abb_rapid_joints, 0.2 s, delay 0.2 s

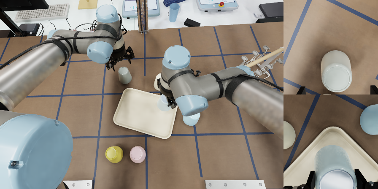R joints 106 -79 112 -124 -90 79, 458 -106 124, 0 0 -100, -89 -45 0, 61. L joints -101 -123 -80 -67 90 -38, 654 109 123, 0 0 -100, 45 -89 0, 88. Camera 181 -22 795, 42 4 -91, -2 -100 -5
T_ROB_R: MoveAbsJ [106.1,-78.9,112.1,-123.9,-89.9,78.8], vmax, fine, tool0;
T_ROB_R: g_MoveTo 61.1;
T_ROB_L: MoveAbsJ [-100.9,-123.3,-80.0,-66.8,89.9,-38.0], vmax, fine, tool0;
T_ROB_L: g_MoveTo 87.6;

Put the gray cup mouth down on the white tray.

T_ROB_R: MoveAbsJ [105.9,-76.5,114.3,-128.3,-89.9,78.6], vmax, fine, tool0;
T_ROB_R: g_MoveTo 20.7;
T_ROB_L: MoveAbsJ [-100.9,-125.6,-81.5,-63.2,89.9,-38.0], vmax, fine, tool0;
T_ROB_L: g_MoveTo 87.8;
